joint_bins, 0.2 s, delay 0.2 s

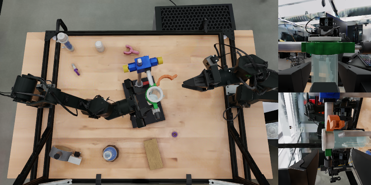R joints -13 40 31 3 -23 86, 6 -159 314, -15 98 -10, 6 -9 -99, 41. L joints -11 112 53 76 -27 -171, -29 -53 273, 28 -93 24, -96 -29 -1, 46. Camera -160 -3 949, 21 1 -98, 0 -100 -1

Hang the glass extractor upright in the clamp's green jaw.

128 128 128 128 128 128 132 128 130 128 129 128 128 1
